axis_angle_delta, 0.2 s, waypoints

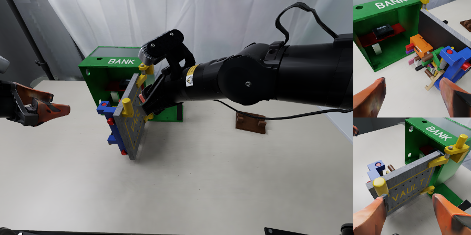R 289 38 269, 57 63 -53, 76 -64 4, 60. L 282 278 240, 66 -49 -57, -59 -80 0, 69. Camera -14 -12 481, 72 0 -70, 0 -100 0

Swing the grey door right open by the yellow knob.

right position: -2.9 2.9 -0.1; rotation: -0.09 0.57 0.81 5.9; gripper: 6.0
left position: 0.0 0.0 0.0; rotation: 0.60 -0.80 0.06 0.1; gripper: 7.0
